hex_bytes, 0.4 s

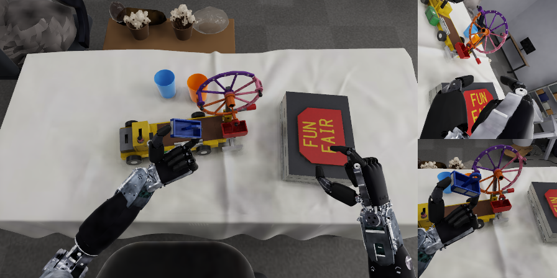R 257 571 214, -60 22 77, 37 -77 52, 45, tips 28 7 146, 17 74 142, 2 26 75, -14 30 76, -32 34 79. L -54 550 273, 40 -78 49, 80 55 22, 69, tips -16 3 143, -7 93 137, 6 33 70, 22 35 69, 39 39 69. Camera 772, 0 91 42, 100 0 0

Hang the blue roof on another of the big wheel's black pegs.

8008008008008008007EB80080080080080080080080080080080080080080080078E9037E79026626ADC7F800800800800800800800800800800800800800800800
